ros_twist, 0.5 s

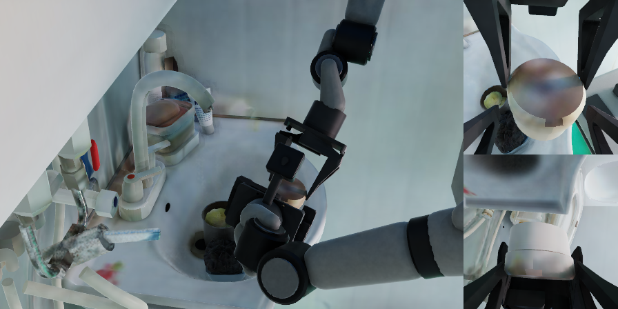R 338 169 291, 38 57 -73, -92 28 -26, 61. L 353 196 268, -20 -89 -41, -94 30 -19, 79. Camera 312 909 830, 14 -82 -55, -99 -16 0

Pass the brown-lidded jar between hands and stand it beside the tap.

right_twist: {linear: {x: 0.000, y: 0.001, z: 0.000}, angular: {x: 0.00, y: 0.00, z: 0.00}}
right_gripper: {position: 0.049}
left_twist: {linear: {x: -0.001, y: -0.010, z: -0.004}, angular: {x: 0.00, y: 0.00, z: 0.00}}
left_gripper: {position: 0.079}
